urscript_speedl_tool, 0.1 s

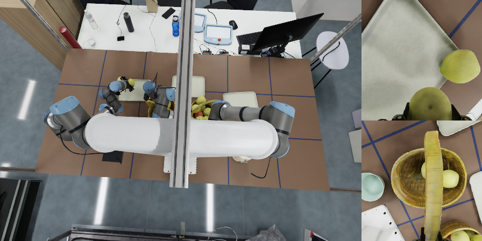R -121 1324 503, 25 97 -7, 40 -4 91, 21. L -452 1505 800, 10 83 54, -57 -40 72, 70. Camera 1587, 0 96 29, 100 0 0

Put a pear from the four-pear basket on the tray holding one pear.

speedl(in_tool([0.000, 0.000, 0.000, 0.00, 0.00, 0.00]), a=5) # right
rq_move(254) # right
speedl(in_tool([0.000, 0.014, 0.004, 0.00, 0.00, 0.00]), a=5) # left
rq_move(169) # left
